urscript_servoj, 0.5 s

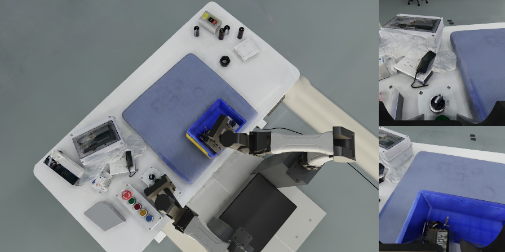R joints 38 91 66 -15 21 17, 367 -28 153, 79 15 -59, 19 -98 1, 63. L joints 6 87 40 18 14 8, 406 258 89, 87 -15 -48, -17 -99 0, 51. Camera 268 211 1292, 16 -17 -97, -73 -68 0
servoj([0.6604, 1.5864, 1.1451, -0.2549, 0.3747, 0.2880]) # right
rq_move(38) # right
servoj([0.1036, 1.5268, 0.6915, 0.3211, 0.2397, 0.1353]) # left
rq_move(80) # left

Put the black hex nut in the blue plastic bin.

servoj([0.6576, 1.5701, 1.1461, -0.2491, 0.3771, 0.2920]) # right
rq_move(40) # right
servoj([0.1098, 1.5243, 0.6842, 0.2992, 0.2515, 0.1496]) # left
rq_move(82) # left
